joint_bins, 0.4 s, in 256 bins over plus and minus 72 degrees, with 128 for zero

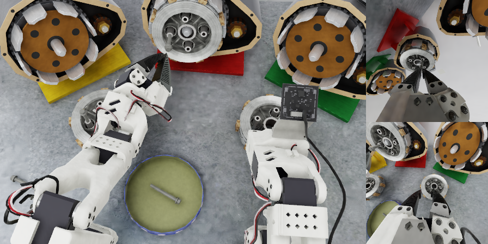R joints -1 -65 58 51 -88, 183 -131 118, 75 -3 -66, -6 -100 -1, 21. L joints 10 -5 51 -39 53, 285 38 145, 96 -27 -7, 25 73 64, 0. Camera -23 -2 567, 42 -1 -91, 2 -100 1

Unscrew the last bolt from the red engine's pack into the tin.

128 128 128 128 128 49 128 128 128 128 128 57
